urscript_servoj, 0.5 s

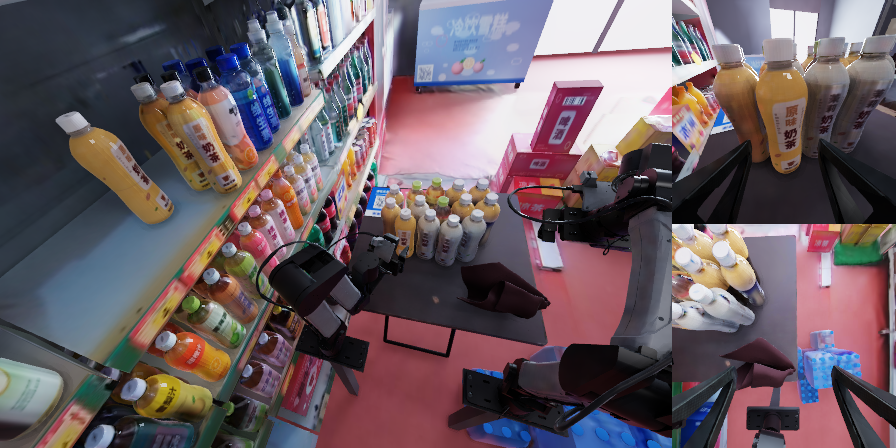R joints -12 78 97 -83 -6 -12, 279 -273 303, 46 1 -89, 1 -100 -1, 98. L joints -27 84 6 72 -8 -1, 315 96 130, 94 -32 -11, -33 -95 -1, 70. Camera -182 34 799, 60 31 -74, 30 -94 -15
servoj([-0.2157, 1.3572, 1.6995, -1.4522, -0.1111, -0.2015]) # right
rq_move(0) # right
servoj([-0.4721, 1.4649, 0.1046, 1.2510, -0.1392, -0.0095]) # left
rq_move(73) # left

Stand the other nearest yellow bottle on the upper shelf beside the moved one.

servoj([-0.4536, 1.7516, 0.1896, 1.4694, -0.1214, -0.0043]) # left
rq_move(74) # left
